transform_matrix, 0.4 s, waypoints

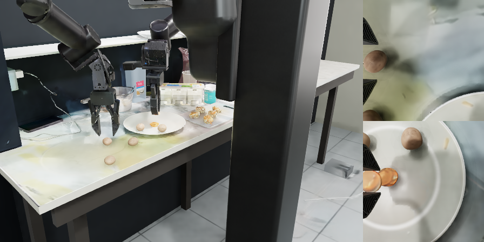R 289 -30 69, 0 0 -100, 58 -82 0, 28. L 282 217 49, -1 0 -100, -71 -70 0, 46. Camera -658 817 517, 64 -68 -36, -73 -69 1
right matrix: 0.818 0.576 0.001 0.289 0.576 -0.818 0.001 -0.030 0.001 0.000 -1.000 0.069; gripper: 0.028
left matrix: 0.705 -0.709 -0.008 0.282 -0.709 -0.705 0.002 0.217 -0.007 0.004 -1.000 0.049; gripper: 0.046

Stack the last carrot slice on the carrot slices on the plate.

right matrix: 0.815 0.580 0.003 0.291 0.580 -0.815 0.003 -0.018 0.004 0.000 -1.000 0.067; gripper: 0.021
left matrix: 0.704 -0.710 0.000 0.282 -0.710 -0.704 0.000 0.216 0.000 0.000 -1.000 0.049
